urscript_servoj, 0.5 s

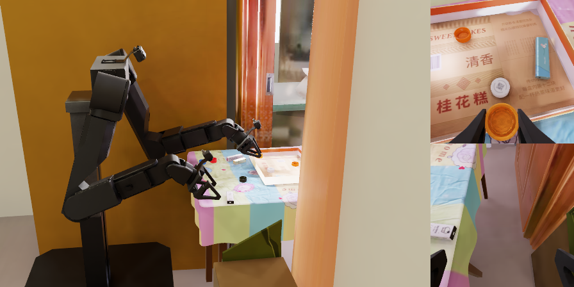R joints 18 11 -8 -128 -14 0 55, 332 -265 102, 83 1 -56, 1 -100 0, 99. L joints 23 1 -15 86 4 4 -59, 557 93 81, 74 -16 -65, -20 -98 1, 29. Camera 150 -1693 791, 12 93 -34, 99 -13 0
servoj([0.3076, 0.1951, -0.1455, -2.2291, -0.2395, -0.0047, 0.9620]) # right
rq_move(1) # right
servoj([0.3993, 0.0217, -0.2603, 1.5050, 0.0690, 0.0617, -1.0322]) # left
rq_move(182) # left

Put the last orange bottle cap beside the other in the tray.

servoj([0.5854, 0.0503, -0.2743, 1.2248, 0.0867, 0.1071, -0.9546]) # left
rq_move(209) # left
